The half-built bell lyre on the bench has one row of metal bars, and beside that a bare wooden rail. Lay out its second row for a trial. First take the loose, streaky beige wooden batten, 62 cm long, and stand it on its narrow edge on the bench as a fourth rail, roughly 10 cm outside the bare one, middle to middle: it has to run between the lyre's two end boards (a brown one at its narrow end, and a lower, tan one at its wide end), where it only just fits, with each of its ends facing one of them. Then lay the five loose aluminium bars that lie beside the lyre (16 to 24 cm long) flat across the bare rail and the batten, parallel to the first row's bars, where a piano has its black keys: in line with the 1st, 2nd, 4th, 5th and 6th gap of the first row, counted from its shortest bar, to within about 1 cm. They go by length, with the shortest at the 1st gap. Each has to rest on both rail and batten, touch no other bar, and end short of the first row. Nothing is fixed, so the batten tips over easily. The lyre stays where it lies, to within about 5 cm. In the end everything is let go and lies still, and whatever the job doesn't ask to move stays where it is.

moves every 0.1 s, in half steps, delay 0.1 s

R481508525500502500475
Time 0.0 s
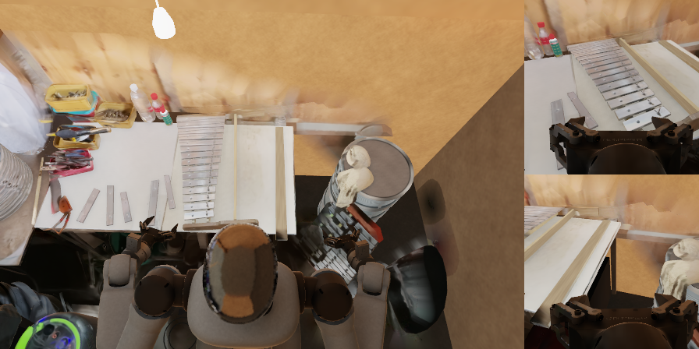C562 R576805353479558579597501525102e568767208 L408804358524556579595502470102e402757208

R462514548498506500475
R443512562500506502481e530540545
R442508566500504500494e552528549
R444514558498502500500
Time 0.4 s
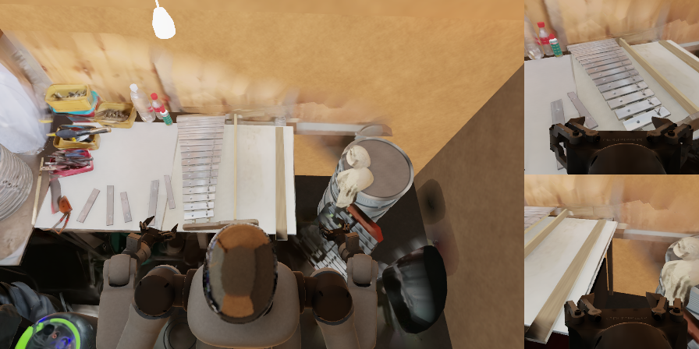C562 R570808362484559579598500520078e572772214 L408804358524556579595502470102e402757208

R447510555500502500500
R450516547498502500500e613484567
R452518548496502499500e601494581
R449520555496502499500
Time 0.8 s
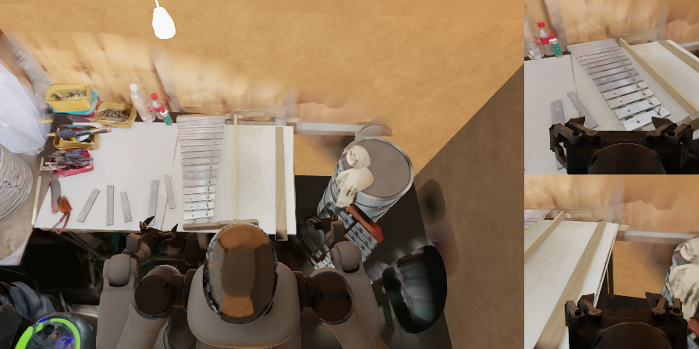C562 R561811373487559579599501516078e590772226 L408804358524556579595502470102e402757208

R445520563498504500500
R442520568498506500500e544532621
R440522568496506499500e531534626
R439520576498506498500
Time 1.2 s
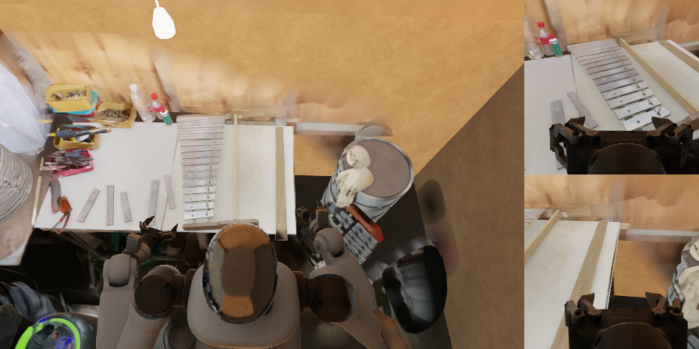C562 R551815385491561578599501510078e600778247 L408804358524556579595502470102e402757208

R434522579498506500500
R424526587496508501500e466548636
R422526597496510499500e448546641
R422538597498508500500
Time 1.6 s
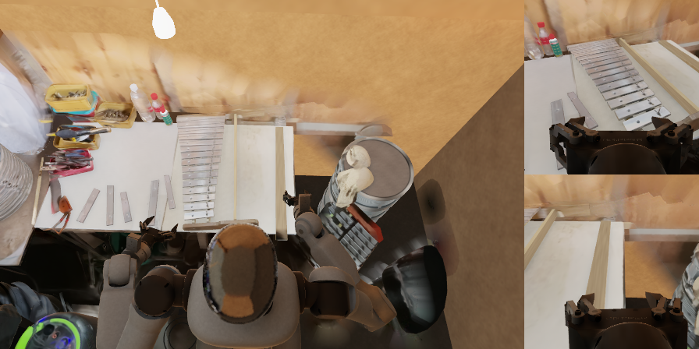C562 R539820401497563577600500504078e595787271 L408804358524556579595502470102e402757208

R428552588498508500500
R460562551498506500500
R482558521e509490536
R500540502e526482521
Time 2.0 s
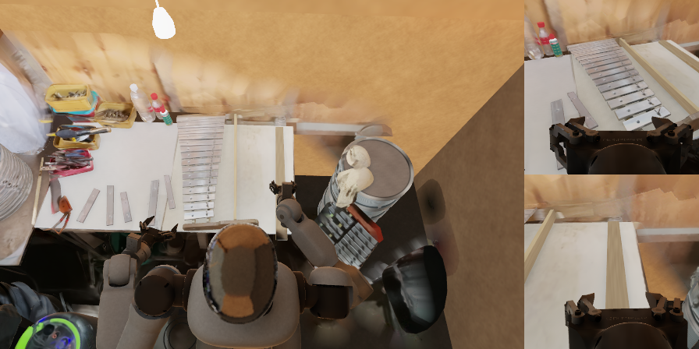C562 R526830415500564577600502499078e584794288 L408804358524556579595502470102e402757208

R506514501
hold
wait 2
R500532502
R497566504
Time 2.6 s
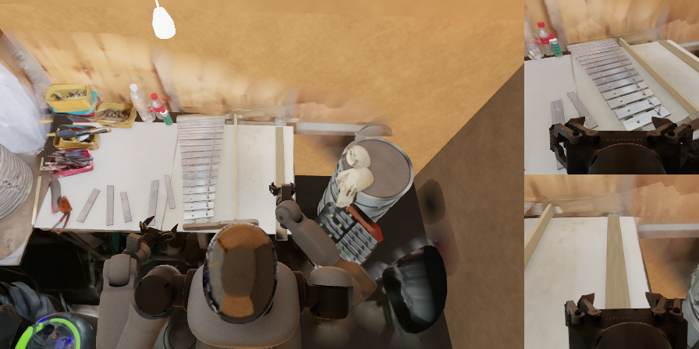C562 R527833416500564577600501499078e587792290 L408804358524556579595502470102e402757208

R498580498
R497572495e504496511
R498540498e508494512
R502514500
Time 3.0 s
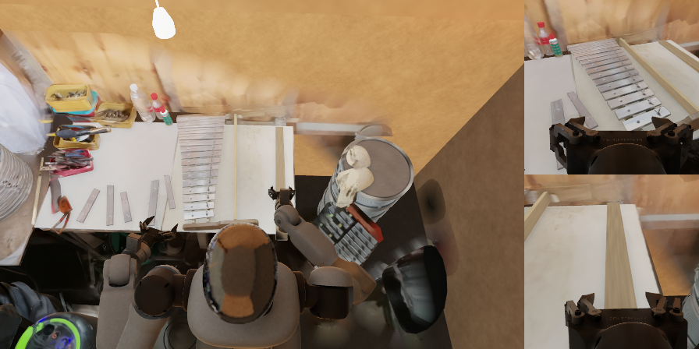C562 R527845416501564577600501499078e587792290 L408804358524556579595502470102e402757208

hold
hold
hold
hold
R498500500500500500460 L500500500500500500460
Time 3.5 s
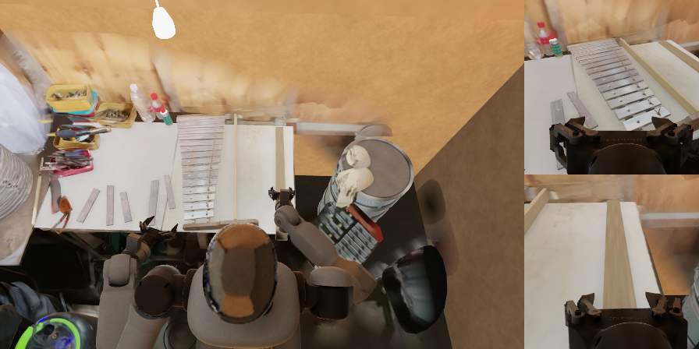C562 R527846416501564577600500499078e587791291 L408804358524556579595502470102e402757208

R500500500500500500460 L500500500500500500460
R500500500500500500460 L500500500500500500460
R500500500500500500460 L500500500500500500476
R500500500500500500460 L500500500500500500488
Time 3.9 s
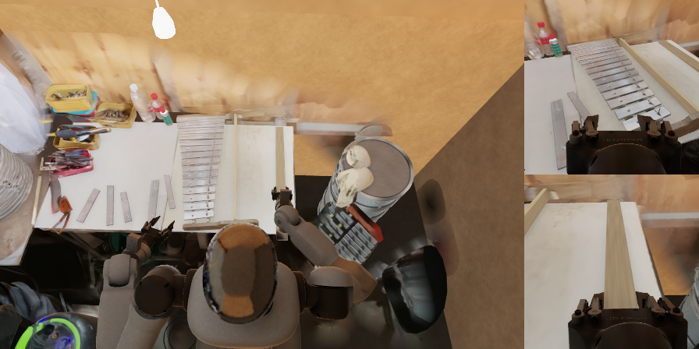C562 R527846416501564577600500499048e587791291 L408804358524556579595502470058e402757208

R500500500500500500460
R500500500500500500460
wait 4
R500476500
R500452500
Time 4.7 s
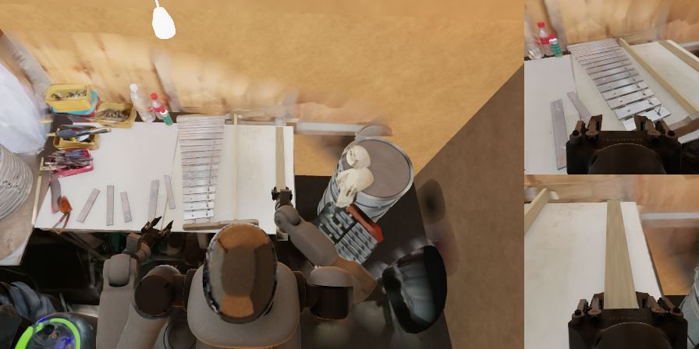C562 R527846416501564577600500499048e587791291 L408804358524556579595502470050e402757208

R498420502502498498490 Le480480498
R495398503507496495490 Le474474497
R483408493517482487490e553462520
R473430483524470480490e574446518
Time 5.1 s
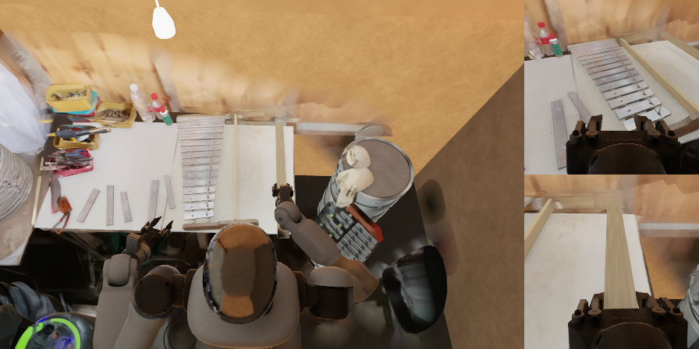C562 R526832415500563578600497502048e590789292 L408804358524556579595502470050e399754208

R473458472525464474490
R469468472525464474490 Le474472499
R469472470525464474490 L527492509498516500500e433466522
R469472470525464474490 L554486517494532499500
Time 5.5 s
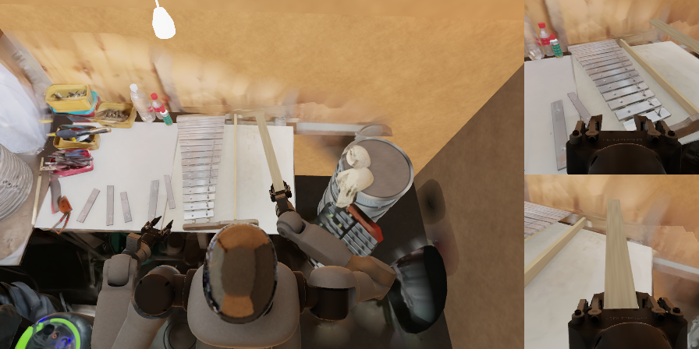C562 R520823410488547588593475526048e604779293 L410803358527557578594501466050e392752212

R469472470525462474490 L574476529492544498500
R467470469528462473490 L585470537492550498500e360468615
R466468467530458469490 L588468539492554498500e357452639
R462466462531454467490 L585474535492552500500
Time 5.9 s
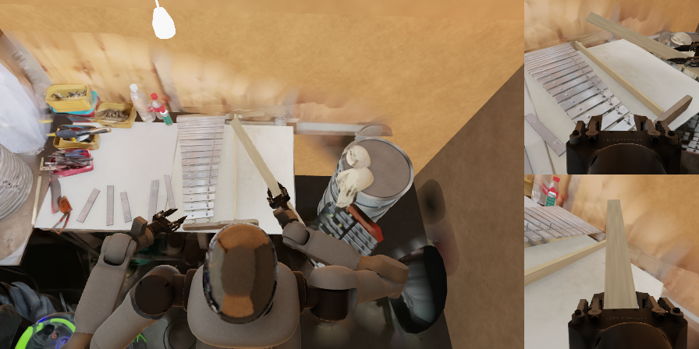C562 R514818405474534590579453541048e611771293 L426798363550560563580497440050e373747227

R466466463533456466490 L583476534492550498500
R464464465533456468490 L583476532490550498500e410410680
R462468462531454467490 L569480532492542498500e432390672
R466464465533454468490 L558488527494536501500
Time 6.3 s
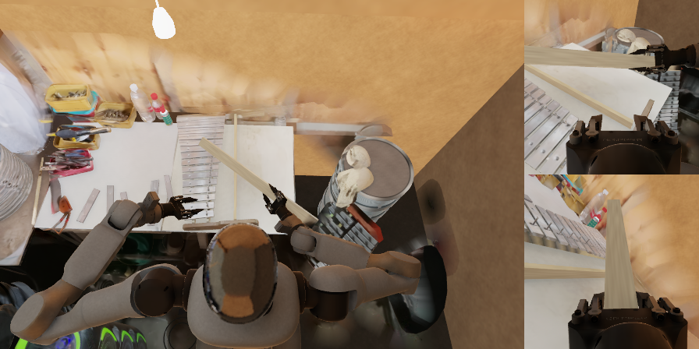C562 R506812397451523584549427548048e618761295 L444792369570561537552492415050e353735260

R466464465533456468490 L541494518494526499500
R466464465533456468490 L527494517496518501500
R464462465535454468490 L524498513496514499500
R464462466535454468490e512470502 L528494514498516500500
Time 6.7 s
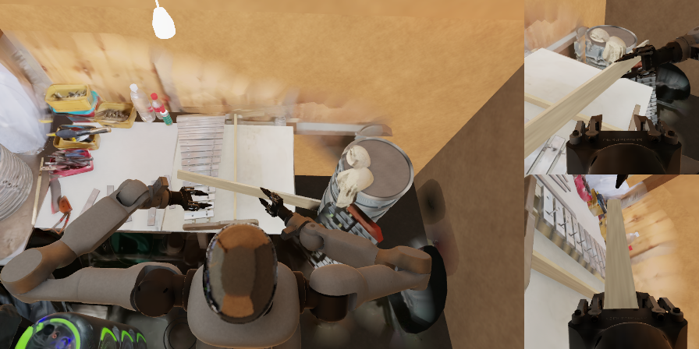C562 R499806389430519569514409539048e622752297 L453789373575562522536489407050e349716284

R467464469533458468490e509476504 L540500516496520499500
R469462472532460470490 L553498520494524499500
R474464477525468478490 L551512518496518501500
R481474484517478485490 L546524515500508502500
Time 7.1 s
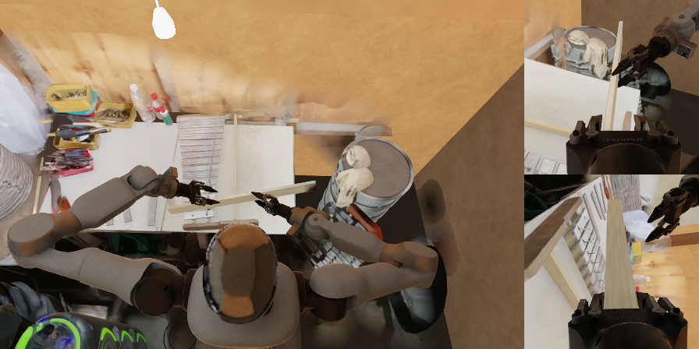C562 R492800382417523550483403517048e624747298 L462789375578562508521486403050e353702303

R490486490509488494490 L527520505
R494490497 L511506504
R498496500 L505500505
L505500505
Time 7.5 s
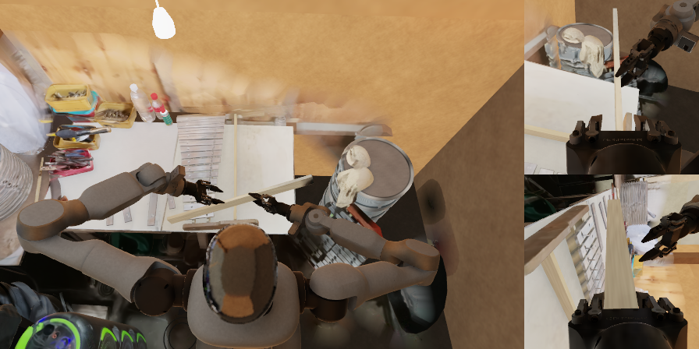C562 R490798380414525545478403511048e624745299 L465791376578563506519486403050e356699311

R498496500 L507500503
R498496500 L507500503
R498496500 L504500503
hold
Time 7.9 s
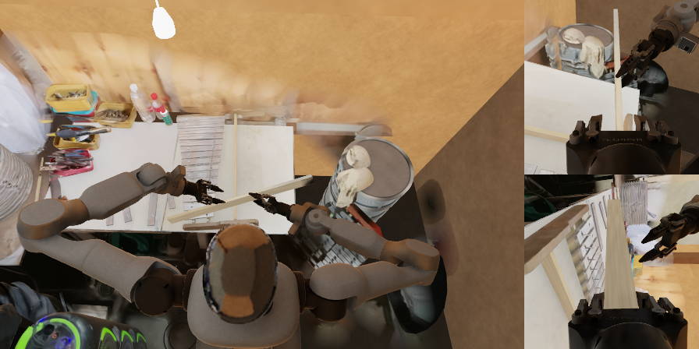C562 R490798380414525545478403510048e624745299 L466791376578562506519486403050e357699312

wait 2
L526524501
L553546500498498498500
L560554493
L554550494
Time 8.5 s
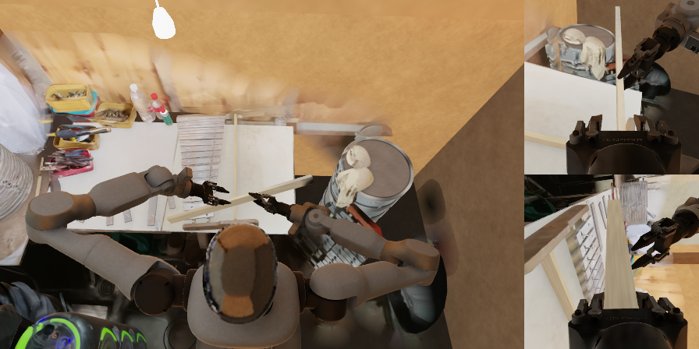C562 R490798380414525545478403510048e624745299 L473797377579562507520485403050e360699318

L529528497
L507510497
hold
hold
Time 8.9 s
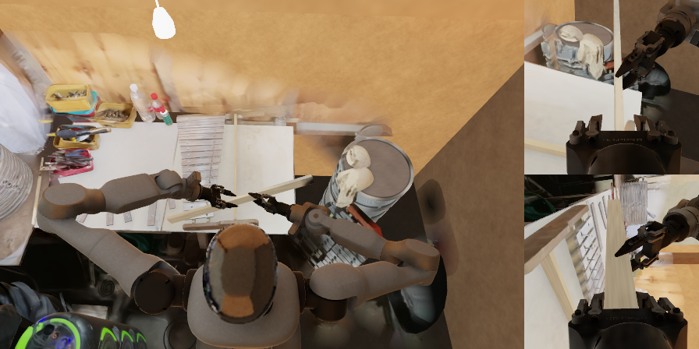C562 R490798380414525545478403510048e624745299 L478802376579562506520485403050e364699325

hold
L500500500500500500460
L500500500500500500460
L500500500500500500460
L500500500500500500479
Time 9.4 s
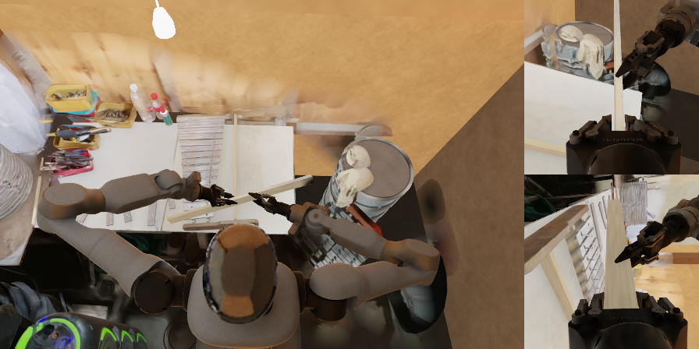C562 R490798380414524545478403510048e624745299 L478802376579561506520485403017e364699325

L500500502500500500488
L500500502500500500488
L500500502500500500488
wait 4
R500500500500500500528
R500500500500500500528
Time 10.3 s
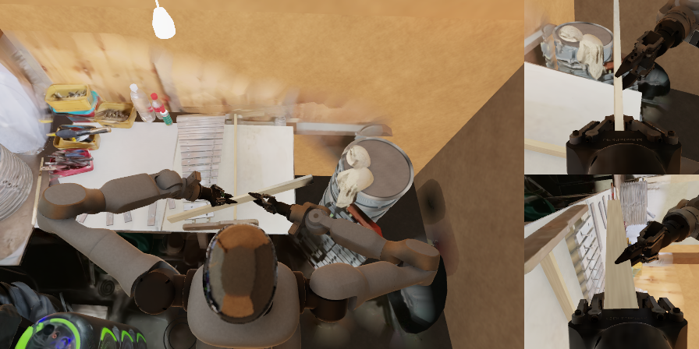C562 R490797381414524545478403510049e624745299 L478802376579561506520485403013e364699325

R500502500500500500525
R502504500500500498509 L503500494
R502504500 L503500494
R502504500 L501500496
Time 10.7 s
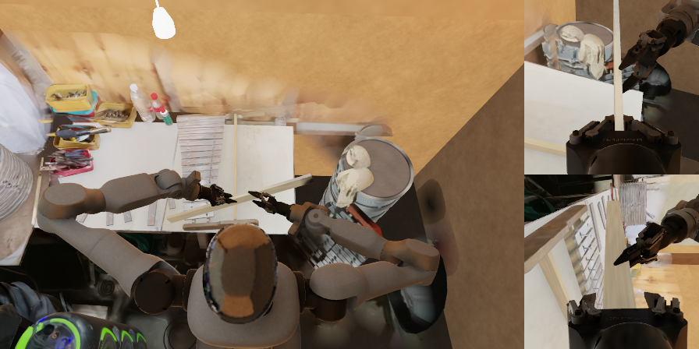C562 R490797380414524545478403510074e624745299 L478802377579562507520485403013e364700325

hold
hold
R516496470
R530488441
R563492425
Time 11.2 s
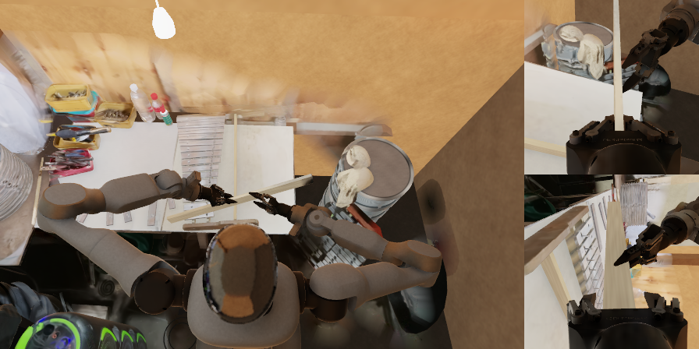C562 R492796377414524545477403509074e626742296 L478802376579561506520485403013e364700325

R590496426
R619516462 L507504526499484504490
R629528494 L514506554499470506490
R637538518 L526508574498460508490
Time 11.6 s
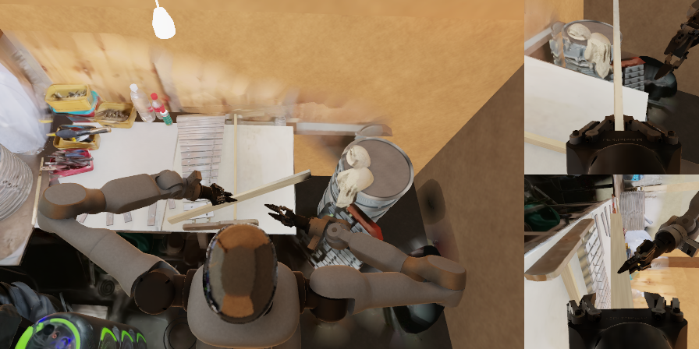C562 R510796366413523544478403509074e631729282 L478803380577563513528485405013e364700326

R635540518 L530512587498452508490
R603532514 L531512592500450510490
R577524511 L532512590500450510490
R538512503 L533510592498448510490
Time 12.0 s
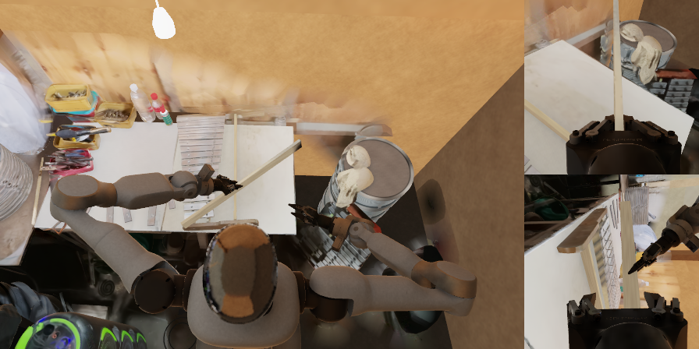C562 R532801369414524545478403509074e632723277 L483806399563568537561487422013e371701334

R518508501 L532512596498446510490
L532510606500444510490
L534510610502444511490
L533508614502442511490
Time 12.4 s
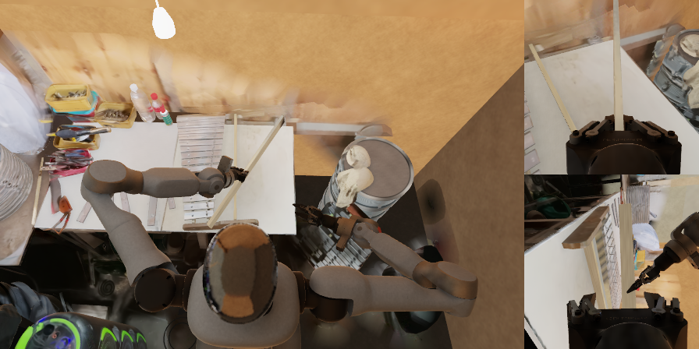C562 R535802369414525545477403509074e632723276 L488809419538573557588491453013e387704349

L533508616500442510490
L528520609500446508490
L523532604502448509490
L508544565501468506490
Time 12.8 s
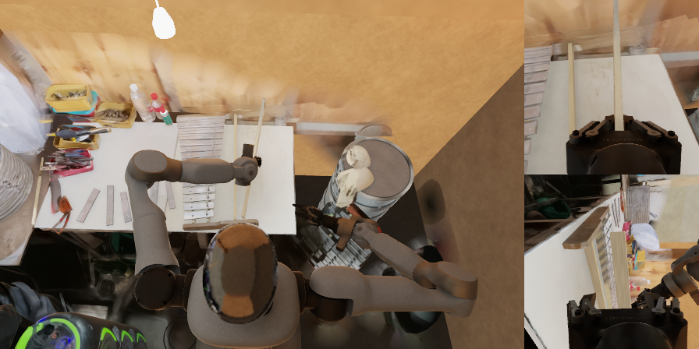C562 R535802369414525545477403510074e632723276 L495814439508575565599498490013e411711361

L502544533502488502490
L489526514
L499510504e510498502
L504496503
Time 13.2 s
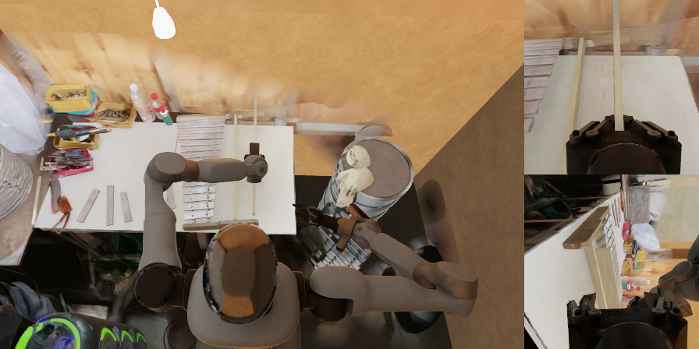C562 R535802369414525545477403510074e632723276 L495821444500576565600500500013e422718364

L501496504
L499498504
L500498502
L502498502
hold
L502516498
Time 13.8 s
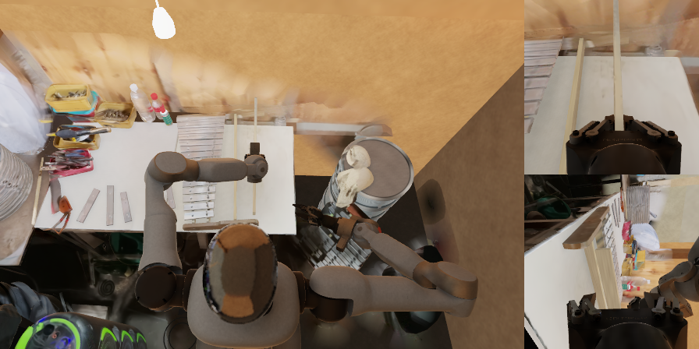C562 R535802369414525545477403510074e632723276 L495821445500575566600500500013e422717364

L501536496
L500546490
L500542488502500500490
L502534492
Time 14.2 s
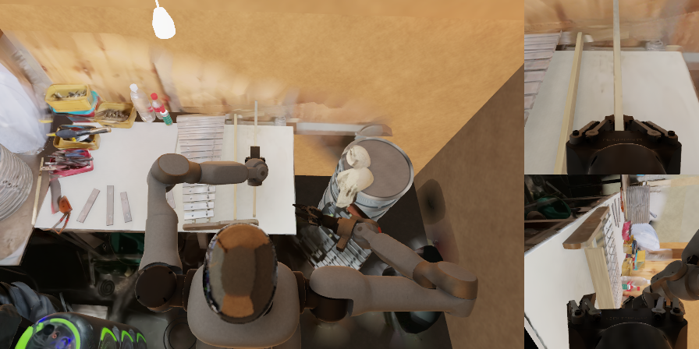C562 R535802369414525545477403510074e632723276 L496826444500575566600500500013e424720364

L500538488e518504501
L499534494e520500502
L498530500
L498532502498500500490
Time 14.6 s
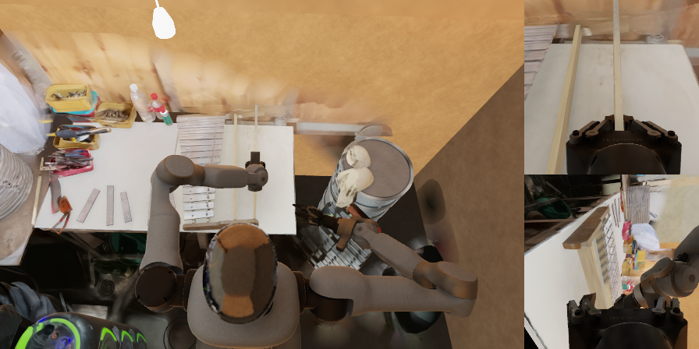C562 R535802369414525545477403510074e632723276 L496833442500574567600500500013e427722364

L498534500496500499490
L498530502496500501490
L498530500e520506502
L498528500496500499490e518502501
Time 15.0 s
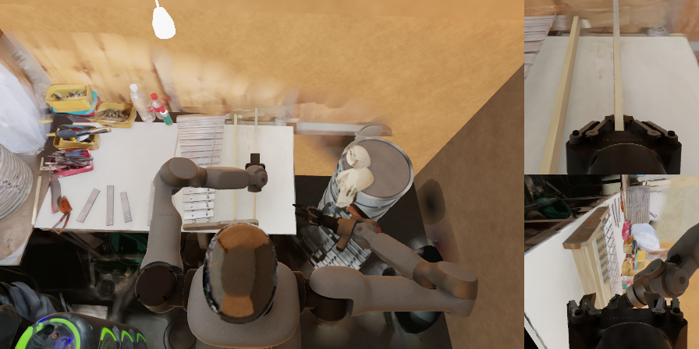C562 R535802369414525545477403510074e632723276 L496839443501576565600500499013e428725364

L498520502
L498510502
L500506498
L500504498
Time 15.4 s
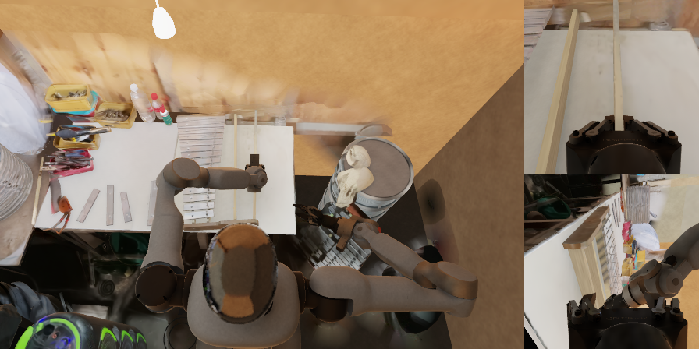C562 R535802369414525545477403510074e632723276 L496842443501576565600499500013e430726364

hold
hold
L500504498
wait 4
L500500500500500502530
L500500500500500502530
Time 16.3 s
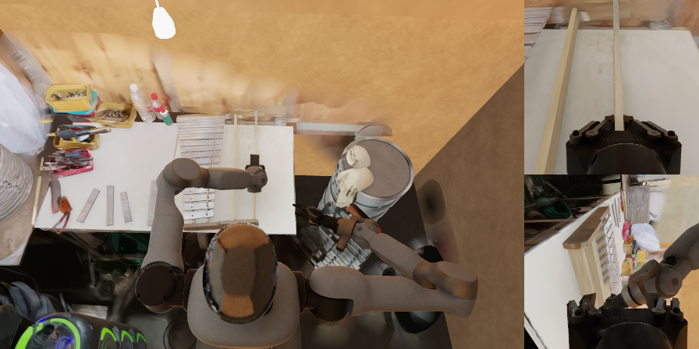C562 R535802369414525545477403510074e632723276 L496842443501576564600500499015e430725364

L498464500500498500525
L496430499500498500508
L486392497498498500500
L474382487
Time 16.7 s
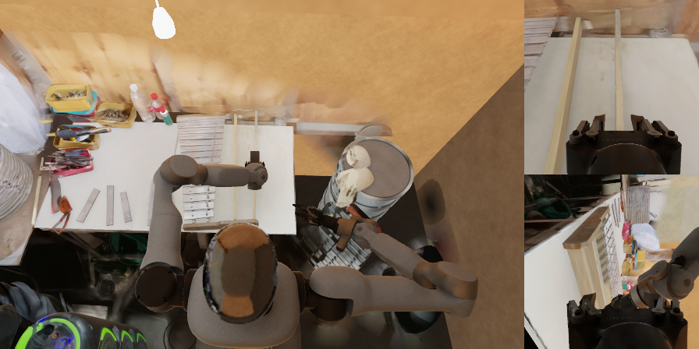C562 R535802369414525545477403510074e632723276 L495833443500577564600500501041e427720364

L428416474490496498500
L395462455484492497500
L369494448482490497500e379486464
L374500447482490497500e382496457
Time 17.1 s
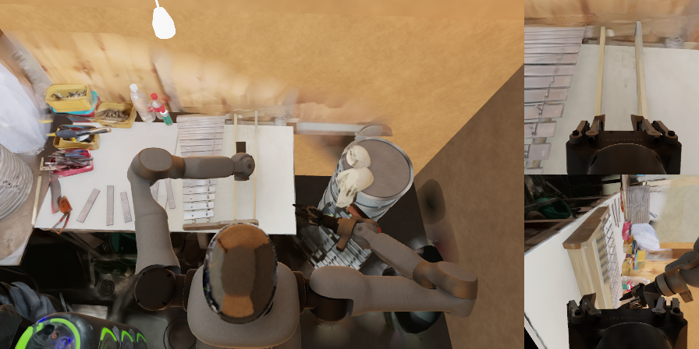C562 R535802369414525545477403510074e632723276 L478819438498581558600499505041e410707360

L371502449480490496500
L377498452482490497500
L372498455482490499500
L373502451482490499500
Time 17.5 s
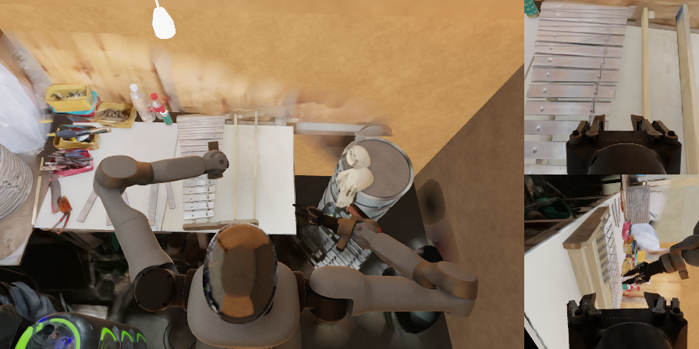C562 R535802369414525545477403510074e632723276 L451820428496588547599498513041e388706350

L372498455484488497500e408510427
L371500453482488497500e413518422
L371500453482488497500
L372498457484488497500
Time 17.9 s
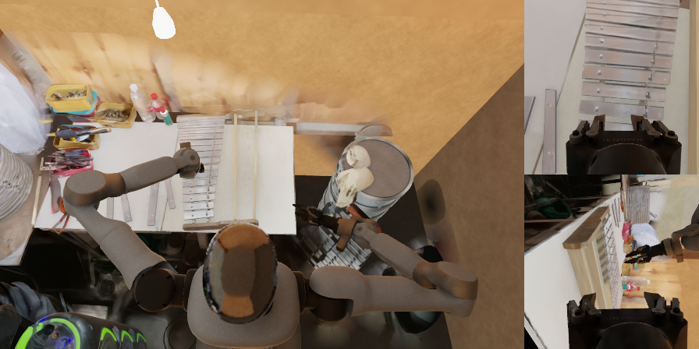C562 R535802369414525545477403510074e632723276 L425820418494594535598498521041e371706336

L369500460484488497500
L368506458482488497500
L394538467486490499500
L421570479492492500500
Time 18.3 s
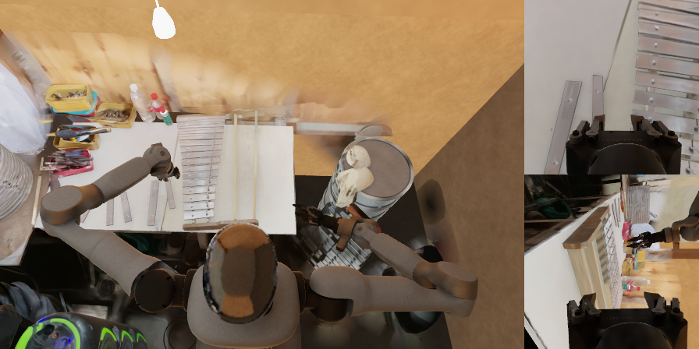C562 R535802369414525545477403510074e632723276 L400821410494597523596499528041e362707324

L463578483494496499500
L481566492
L496534501
L498512500
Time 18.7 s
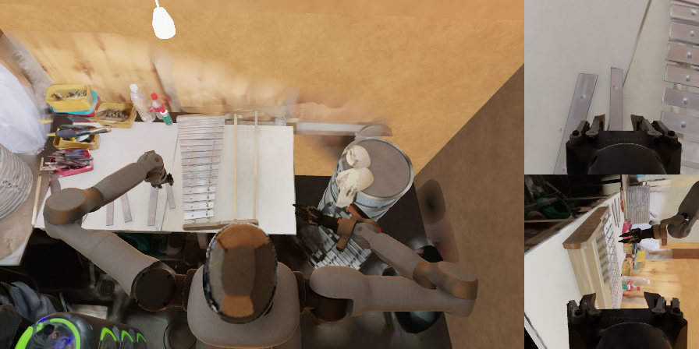C562 R535802369414525545477403510074e632723276 L393834407494598520595499531041e362711324

hold
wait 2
L500534500500502500508
L500566500500502500508
L495566495498502502506
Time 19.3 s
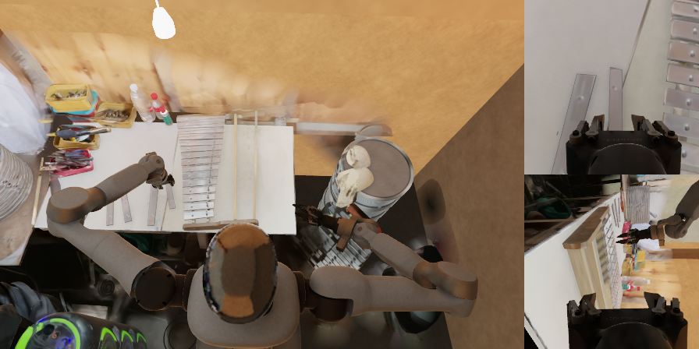C562 R535803369414525545477403510074e632723276 L393839408495598521595499530045e363712326

L493544497e519500526
L496520501e513492517
L496506499
hold
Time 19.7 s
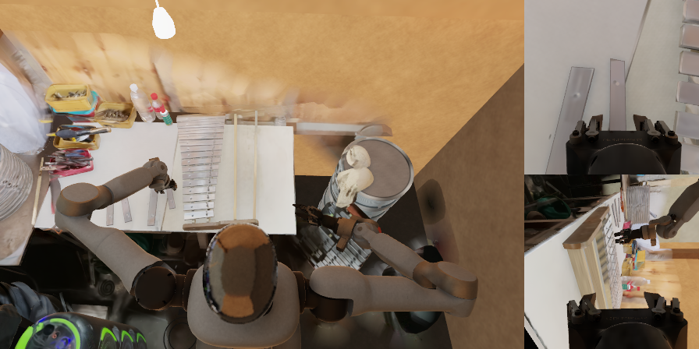C562 R535803369414525545477403510074e632723276 L393847407494598520596500529049e366713330

hold
hold
L500498500500500500460
L500498500500500500460
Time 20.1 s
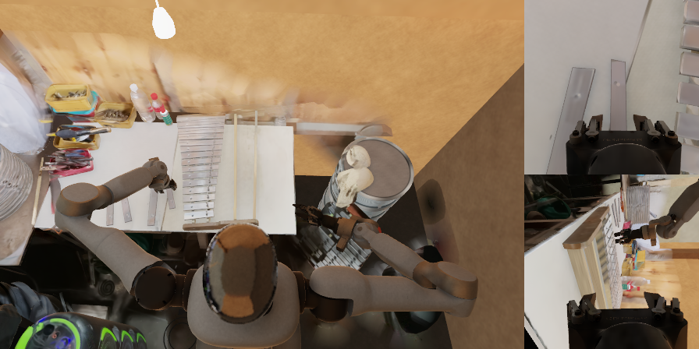C562 R535803369414525545477403510074e632723276 L392847407494598520596500529039e366713330

L500500500500500500461
L500502498500500500475
L500500500500500500475
L500500500500500500475
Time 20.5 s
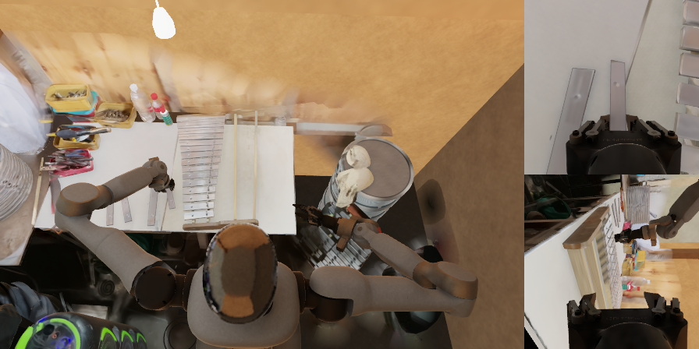C562 R535803369414525545477403510074e632723276 L392847408494598520596500529026e366713330

L500468500
L500434500
L505392505
L513370505502504498490
L559394511505528497490
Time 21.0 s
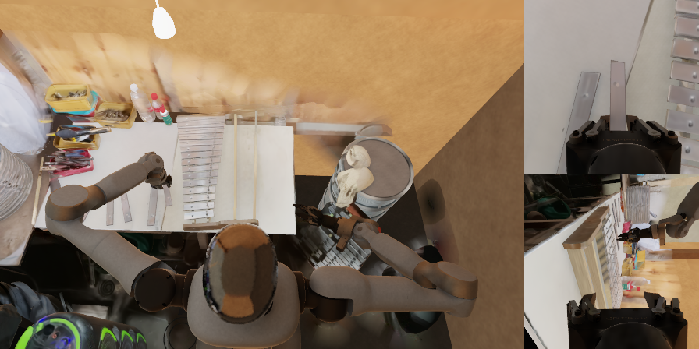C562 R535803369414525545477403510074e632723276 L392832407493598519596501529026e363708326

L595430512505550497490
L619470505501560496490e528464534
L618486511503560496490e540462548
L613498506502562498490
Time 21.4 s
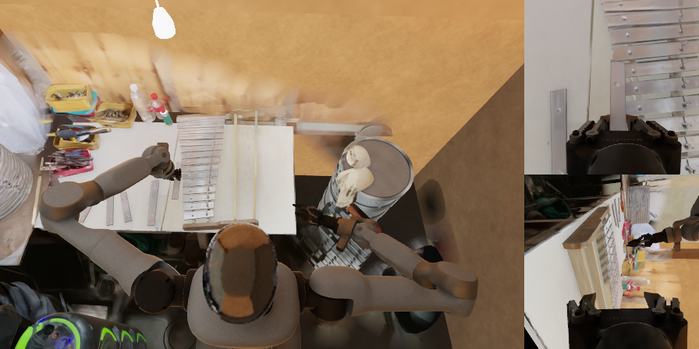C562 R535803369414525545477403510074e632723276 L411820409503597523600498495026e365701326

L611502505502562498490
L615498508502562500490
L612498509502562500490e574464561
L612498511504562499490
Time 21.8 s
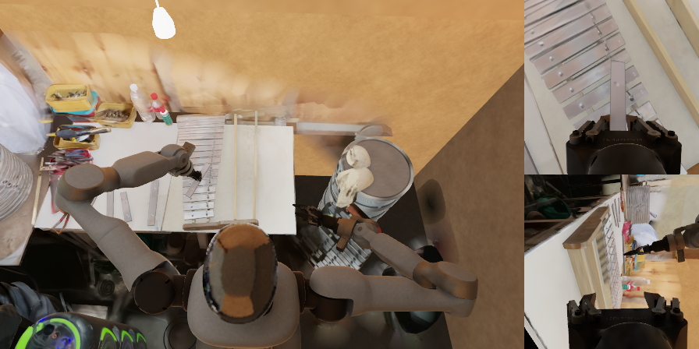C562 R535803369414525545477403510074e632723276 L435820410514597520587497452026e377694338

L611498513504560499490
L616500510502560498490e593474557
L619496515505562497490e609470556
L609496517504562499490
